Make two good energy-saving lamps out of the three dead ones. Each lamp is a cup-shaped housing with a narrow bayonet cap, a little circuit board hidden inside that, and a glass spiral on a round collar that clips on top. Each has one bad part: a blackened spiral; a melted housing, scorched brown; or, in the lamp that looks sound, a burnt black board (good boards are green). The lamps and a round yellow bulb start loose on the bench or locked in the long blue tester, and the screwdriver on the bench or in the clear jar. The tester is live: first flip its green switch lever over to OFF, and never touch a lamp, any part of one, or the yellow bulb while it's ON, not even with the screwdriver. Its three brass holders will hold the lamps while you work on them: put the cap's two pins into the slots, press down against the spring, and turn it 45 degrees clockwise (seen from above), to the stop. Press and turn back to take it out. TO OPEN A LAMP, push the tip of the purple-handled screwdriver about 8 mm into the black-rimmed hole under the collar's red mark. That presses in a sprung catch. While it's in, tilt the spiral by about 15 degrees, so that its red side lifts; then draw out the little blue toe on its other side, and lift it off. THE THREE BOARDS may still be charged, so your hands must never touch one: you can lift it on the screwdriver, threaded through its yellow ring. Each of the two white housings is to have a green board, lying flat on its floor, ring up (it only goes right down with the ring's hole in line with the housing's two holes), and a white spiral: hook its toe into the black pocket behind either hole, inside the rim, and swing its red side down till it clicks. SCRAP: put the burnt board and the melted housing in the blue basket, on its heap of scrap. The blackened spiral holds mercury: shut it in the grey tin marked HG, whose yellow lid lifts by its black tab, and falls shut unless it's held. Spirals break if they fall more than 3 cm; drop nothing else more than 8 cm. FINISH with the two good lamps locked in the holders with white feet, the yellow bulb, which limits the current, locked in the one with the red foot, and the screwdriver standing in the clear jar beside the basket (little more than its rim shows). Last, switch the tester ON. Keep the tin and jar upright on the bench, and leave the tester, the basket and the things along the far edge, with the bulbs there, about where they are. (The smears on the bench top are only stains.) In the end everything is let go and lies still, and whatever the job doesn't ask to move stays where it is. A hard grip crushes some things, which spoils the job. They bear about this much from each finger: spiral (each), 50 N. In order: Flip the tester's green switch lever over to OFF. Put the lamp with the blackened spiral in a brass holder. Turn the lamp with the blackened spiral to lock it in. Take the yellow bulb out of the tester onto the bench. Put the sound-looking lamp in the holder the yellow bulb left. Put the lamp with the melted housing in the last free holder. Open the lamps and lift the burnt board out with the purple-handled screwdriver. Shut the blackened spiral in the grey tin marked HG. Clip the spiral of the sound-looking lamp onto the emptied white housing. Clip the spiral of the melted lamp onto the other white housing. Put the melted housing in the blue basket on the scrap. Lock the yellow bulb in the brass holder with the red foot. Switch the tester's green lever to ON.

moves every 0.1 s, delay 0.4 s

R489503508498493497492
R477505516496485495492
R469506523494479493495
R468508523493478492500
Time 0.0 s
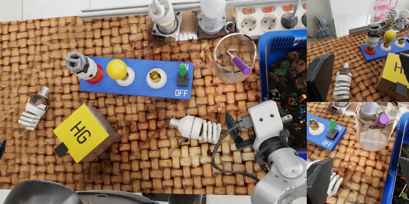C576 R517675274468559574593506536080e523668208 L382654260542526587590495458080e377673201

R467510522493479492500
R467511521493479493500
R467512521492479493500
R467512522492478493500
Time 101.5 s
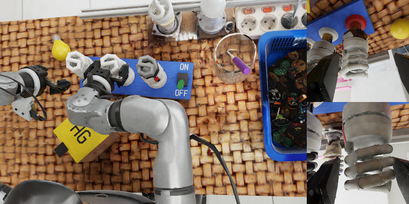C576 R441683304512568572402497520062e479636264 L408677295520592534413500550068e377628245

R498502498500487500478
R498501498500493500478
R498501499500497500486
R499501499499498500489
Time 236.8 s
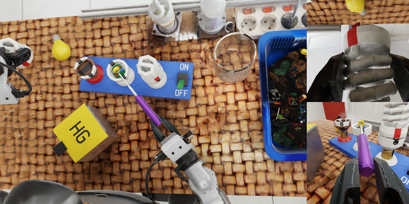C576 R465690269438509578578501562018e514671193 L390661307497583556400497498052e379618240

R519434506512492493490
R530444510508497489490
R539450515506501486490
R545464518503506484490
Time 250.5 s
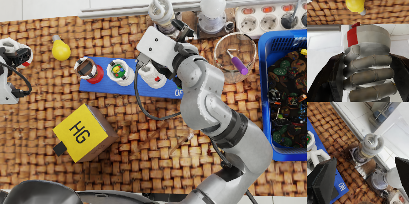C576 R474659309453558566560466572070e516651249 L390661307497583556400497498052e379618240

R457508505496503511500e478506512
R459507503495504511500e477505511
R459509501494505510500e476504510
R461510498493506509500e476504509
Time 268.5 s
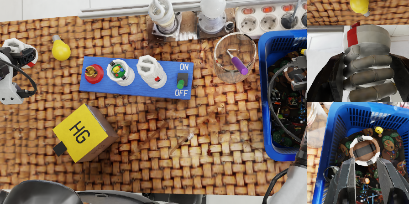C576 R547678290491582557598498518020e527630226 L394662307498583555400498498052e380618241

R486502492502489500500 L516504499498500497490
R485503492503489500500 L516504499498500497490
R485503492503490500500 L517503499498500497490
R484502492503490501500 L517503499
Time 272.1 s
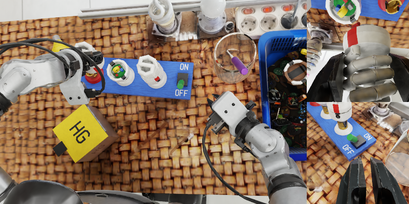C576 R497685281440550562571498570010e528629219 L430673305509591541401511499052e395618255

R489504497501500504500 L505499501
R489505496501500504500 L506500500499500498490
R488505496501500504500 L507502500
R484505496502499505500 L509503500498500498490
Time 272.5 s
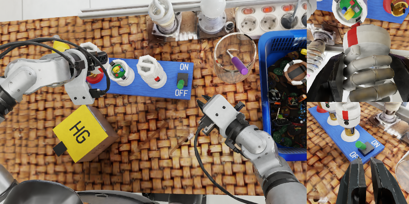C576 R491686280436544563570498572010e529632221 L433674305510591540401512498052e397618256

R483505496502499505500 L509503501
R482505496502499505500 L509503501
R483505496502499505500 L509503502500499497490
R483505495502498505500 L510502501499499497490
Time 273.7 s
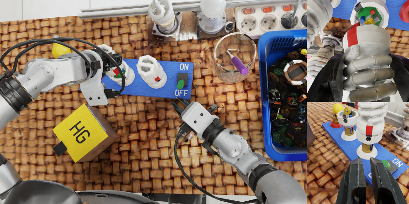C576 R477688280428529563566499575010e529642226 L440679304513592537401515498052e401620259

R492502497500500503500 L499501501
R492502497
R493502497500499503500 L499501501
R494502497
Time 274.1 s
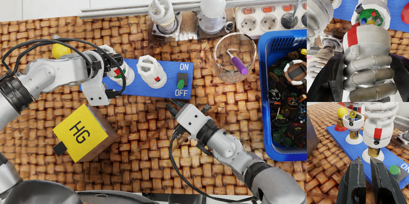C576 R473689280426525563565500576010e529646227 L440680304514592537401516498052e401621259

R494502497501500502500 L499501501
R494502497
R494502496500500503500 L499501501
R494502496 L498500501
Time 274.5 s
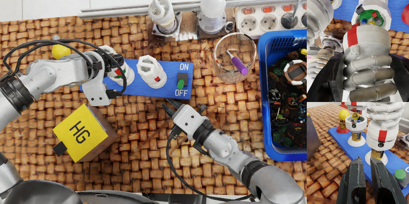C576 R471689279425523562564500577010e528647228 L441680304514592537401516498052e401621259

R494502496500499503500 L498501501
R494501497
R494501497 L498501501
R494501497500500503500
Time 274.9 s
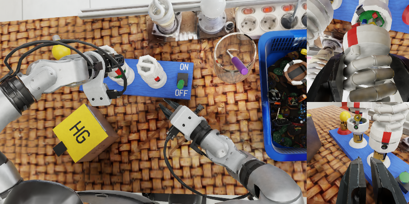C576 R469690279425521563564499577010e528649229 L441681304514592537401516498052e401621259

R494502497 L499500501
R494502497 L499500501
R497501497
R497501496
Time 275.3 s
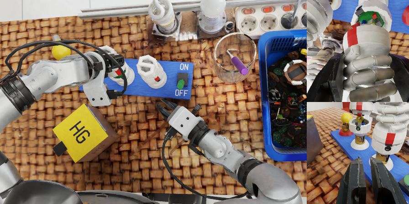C576 R467690279424519562563499577010e527651229 L441681304514592537401516498052e401621259

R498501496
R498501496
R498501496
R498501496
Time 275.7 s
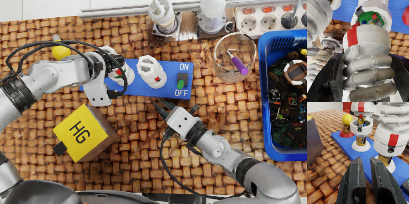C576 R466690279424518563563499577010e527652230 L441682304514592537401516498052e401622259

R498500497
R498500498
hold
hold
hold
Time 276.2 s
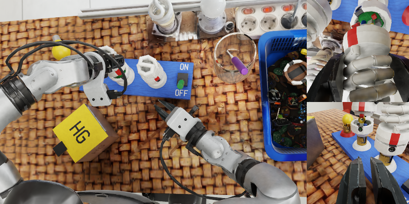C576 R466690279424518562564500577010e527652230 L440682304514592537401516498052e401622259

L499501500499500500490
L499503499498499500490
L499504498497499500490
L499504498497499500490
L500504498
L500503498
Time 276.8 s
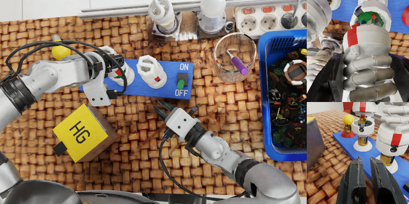C576 R465690279424517562563501577010e527652229 L440682304514592537401516498052e401622259

L501504499
L500505499
L500506499
L500506500
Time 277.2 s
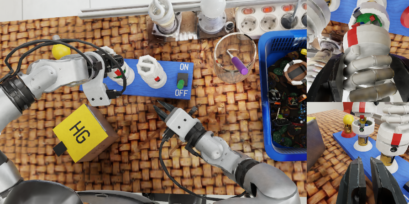C576 R465690279424517562563501577010e527652229 L440682304514593535401516497052e401622260

L501505500
L501506499
L501506499
L500505499
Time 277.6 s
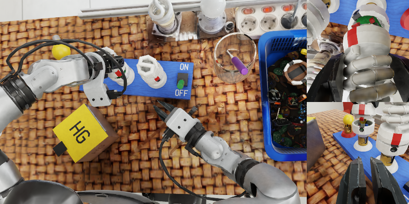C576 R465690279424517562563501577010e527652229 L440684304514593535401516496052e401622260

L501505499
L501506499
L501505499
L500504500
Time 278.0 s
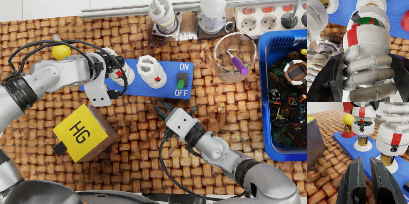C576 R465690279424517562563501577010e527652229 L440685304514593535401516496052e401623260

L499503501
L498503502
L497502503
L497503503
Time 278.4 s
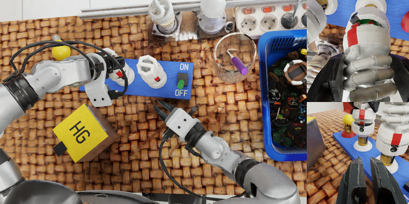C576 R465690279424517562563501577010e527652229 L440686304514593535401516496052e401624260

L496503504
L497502503
L497502502
L497501502
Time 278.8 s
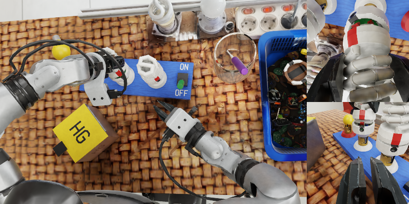C576 R465690279424517562563501577010e527652229 L439686305514593534401516497052e401624261

L498501502
L497502502
L498501502
L498501502
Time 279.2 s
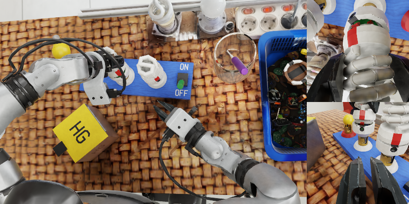C576 R465690279424517562563501577010e527652229 L439687305515593534401517497052e401624261

L498501501
hold
hold
L499501500502499502490
L500502499504499504490
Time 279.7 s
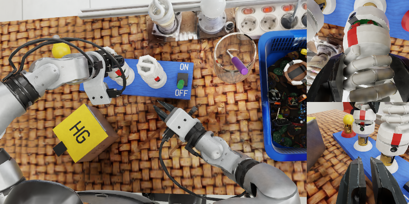C576 R465690279424517562563501577010e527652229 L439687305515593534401517497052e401624261

L501502498506499505490
L500503498507500506490
L501504496509500508490
L501505495511500510490
L501508493508500509490
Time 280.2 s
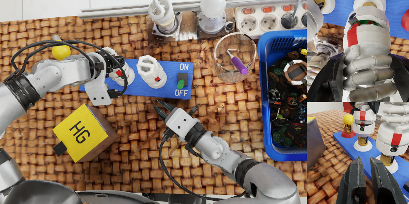C576 R465690279424517562563501577010e527652229 L439687305513593535401516497052e402624261

L499511492505500507490
L498513491501501506490
L497516489499501506490
L497518488497501505490
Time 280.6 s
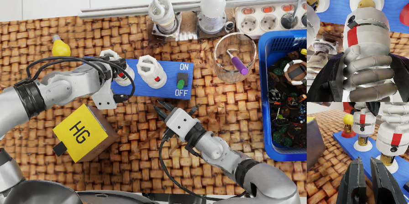C576 R465690279424517562563501577010e527652229 L440687305504588547400506498052e403623261

L496519487495501504490
L497517487494502503490
L497517487494502503490
L498513489495502502490
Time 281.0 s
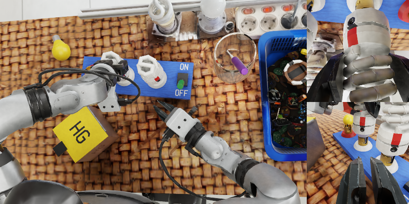C576 R465690279424517562563501577010e527652229 L440688304499585553400501497052e405623261

L499510491495502502490
L499507493496502501490
L499505494497502501490
L500501496498501500490
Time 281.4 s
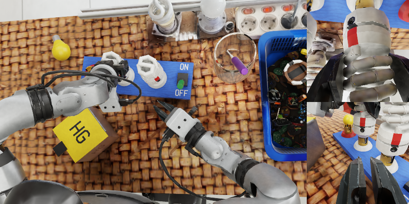C576 R465690279424517562563501577010e527652229 L440688304498584554400500496052e405623261

L501499497
L502496499499501499490
L503494500500501498490
L503494500
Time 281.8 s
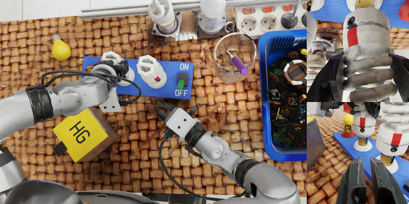C576 R465690279424517562563501577010e527652229 L440688304499584554400501497052e405623261

L503496499
L503496499
L503497499
L503497499
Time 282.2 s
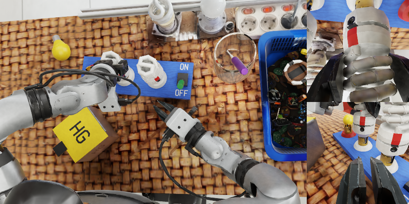C576 R465690279424517562563501577010e527652229 L440687304499584554400501497052e405623261

L503497499
L503497499
L503497499
L502497500
L502497500
L502498500
L501498501
L501498501
L501498502
L500498502
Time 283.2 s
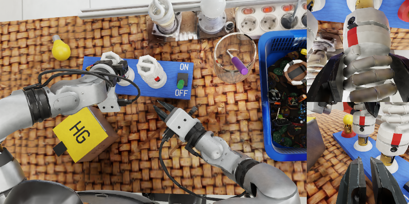C576 R465690279424517562563501577010e527652229 L440687304499585553400501497052e405623261

L500500501501500500514
L499501501501500500511
L498503500500500501508
L495511496497500502500
L496498488496500502500
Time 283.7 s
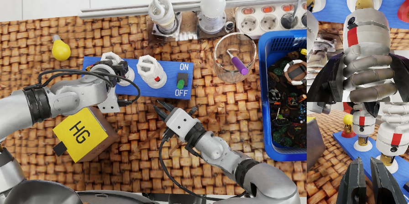C576 R465690279424517562563501577010e527652229 L440687304500585553400501497053e405623261

L496484481496500502500
L493474483496497497500
L491474488496495492500
L488480501496491487500
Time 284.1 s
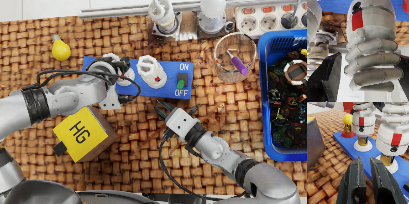C576 R465690279424517562563501577010e527652229 L441683306501582557400504497062e404621260

L488486508496490485500
L488496511497490485500
L488501510497490486500
L489506508497491488500
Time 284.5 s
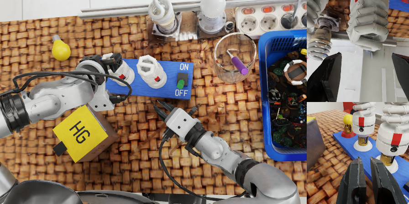C576 R465690279424517562563501577010e527652229 L439671304505581558401512492062e399616255

L488509508497490489500
L487512508498490489500
L487513507498490489500
L487514506498491489500
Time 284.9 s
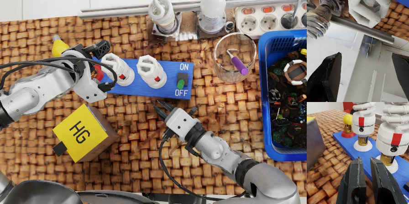C576 R465690279424517562563501577010e527652229 L436665308512579560406528481062e393617253

L488516504498491490500
L488518504498491490500
L492516501497494493500
L492516501497494493500
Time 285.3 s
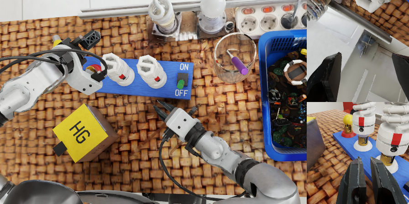C576 R465690279424517562563501577010e527652229 L431665312516576563416544469062e389619252

L491517501497494492500
L488518503498492490500
L492516501497494493500
L493516501497494493500
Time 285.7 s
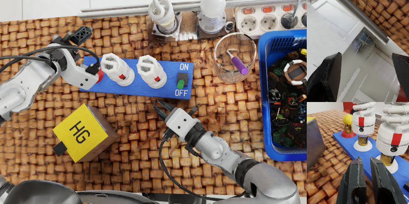C576 R465690279424517562563501577010e527652229 L427667315518573566426554461062e386622251

L492517502497494492500
L489519503498492490500
L491516502498494492500
L492515502498493492500
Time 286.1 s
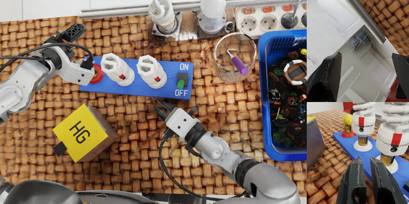C576 R465690279424517562563501577010e527652229 L423669317519570569436562455062e384624251

L492516502498493491500
L489518504498491490500
L491515502498494492500
L492515502498494492500
